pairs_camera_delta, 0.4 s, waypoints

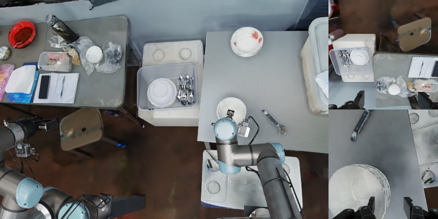R 288 71 1194, 26 1 97, -25 97 5, 52. L -460 38 1033, 19 -24 95, -98 -1 20, 88. Camera 1313, -19 -27 -94

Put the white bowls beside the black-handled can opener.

R: position x=+10 y=+0 z=+33 rotation rx=-0.1 ry=+0.1 rz=+0.0 grip=+1
